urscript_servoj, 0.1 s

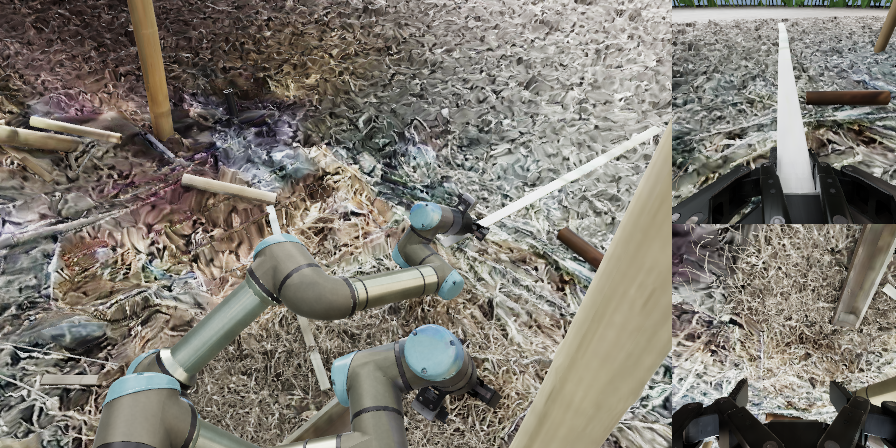R joints 44 -128 110 -96 -70 -41, 373 -259 413, 50 -1 -86, 0 100 -1, 88. L joints 72 -31 50 -165 -88 -180, 1007 37 167, 80 -21 -56, -26 -97 0, 33. Camera -211 -458 1352, 54 48 -69, 66 -75 0
servoj([0.7704, -2.2324, 1.9231, -1.6690, -1.2170, -0.7185]) # right
rq_move(0) # right
servoj([1.2627, -0.5424, 0.8766, -2.8804, -1.5333, -3.1503]) # left
rq_move(159) # left

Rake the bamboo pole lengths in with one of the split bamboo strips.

servoj([1.1756, -0.4321, 0.7108, -2.8186, -1.5417, -3.1499]) # left
rq_move(254) # left
